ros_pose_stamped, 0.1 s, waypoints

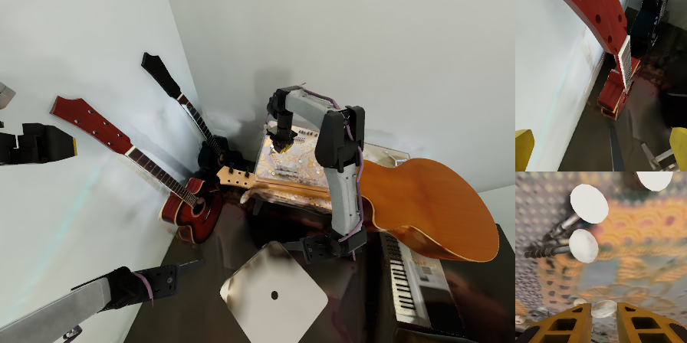R 407 -226 35, -23 -12 -96, 42 -91 1, 16. L 275 361 309, 46 2 -89, 0 -100 -2, 94. Camera 50 -1 567, 44 -15 -88, -17 -98 9
right_pose: {position: {x: 0.4070, y: -0.2263, z: 0.0350}, orientation: {x: 0.968, y: 0.213, z: -0.128, w: 0.032}}
right_gripper: {position: 0.0162}
left_pose: {position: {x: 0.2747, y: 0.3609, z: 0.3093}, orientation: {x: -0.972, y: 0.001, z: -0.234, w: 0.009}}
left_gripper: {position: 0.0942}

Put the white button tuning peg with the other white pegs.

right_pose: {position: {x: 0.4054, y: -0.2095, z: 0.0306}, orientation: {x: 0.968, y: 0.212, z: -0.134, w: 0.028}}
right_gripper: {position: 0.0022}
left_pose: {position: {x: 0.2747, y: 0.3608, z: 0.3095}, orientation: {x: -0.972, y: 0.001, z: -0.235, w: 0.009}}
left_gripper: {position: 0.0944}
